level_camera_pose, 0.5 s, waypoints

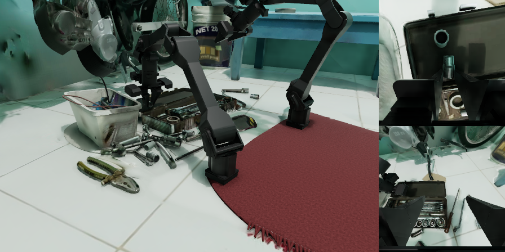R 142 120 1156, -56 66 50, 67 1 74, 86. L -159 352 1022, -8 99 14, 77 -3 63, 18. Camera 409, 0 40 92, 100 0 0
R535530539444566550567501574086 L460588506492599514577497563018

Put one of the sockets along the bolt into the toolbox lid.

R535530539443566550567502574086 L460591506492599514578497563033
